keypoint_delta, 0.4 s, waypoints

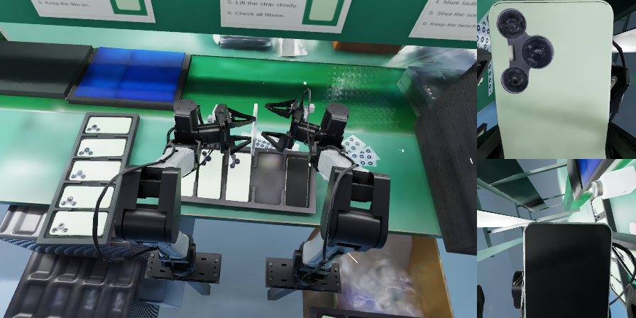R 93 615 490, -91 6 41, -4 97 -22, 98. L 40 617 460, 98 7 19, 2 -97 25, 70. Camera 832, 1 86 51, 100 -1 0

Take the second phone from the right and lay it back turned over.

R476503500488493476491502473 L500497499500509498500489506
